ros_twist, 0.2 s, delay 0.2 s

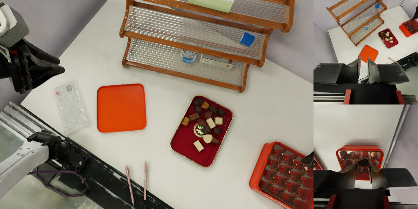R 413 -425 100, 34 4 -94, 7 -100 -1, 32. L 207 283 372, 80 -36 -48, -40 -92 1, 20. Camera 150 -1 762, 24 14 -96, 53 -85 1

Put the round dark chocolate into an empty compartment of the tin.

right_twist: {linear: {x: 0.000, y: 0.000, z: 0.000}, angular: {x: 0.00, y: 0.00, z: 0.00}}
right_gripper: {position: 0.026}
left_twist: {linear: {x: 0.000, y: 0.000, z: 0.000}, angular: {x: 0.00, y: 0.00, z: 0.00}}
left_gripper: {position: 0.020}
